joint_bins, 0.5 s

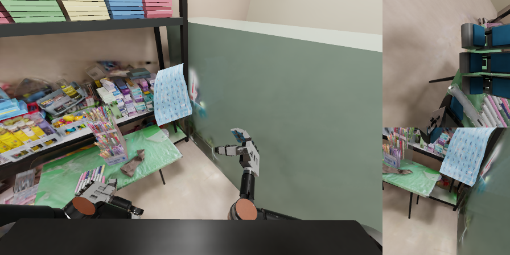R joints 116 -100 14 73 -67 -97 -39, 532 -169 323, 40 72 -57, -63 67 40, 140, tips -102 -33 150, -162 -198 129, -134 -218 125, -104 -235 124. L joints -104 -99 -141 -18 -24 120 -157, 395 519 37, -15 30 -94, -24 92 33, 6, tips -99 74 130, -85 92 119, -54 98 107, -28 111 97. Torso joints 383. Base. Camera 127 -2 837, 73 0 -69, 0 -100 1

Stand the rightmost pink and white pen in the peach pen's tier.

127 128 128 126 128 128 131 254 128 128 128 128 128 128 128 128 128 128 128 128 114 142 128 85 120 149 118 9 128 128 128 128 128 128 128 128 128 128 128 128 128 128 128 128
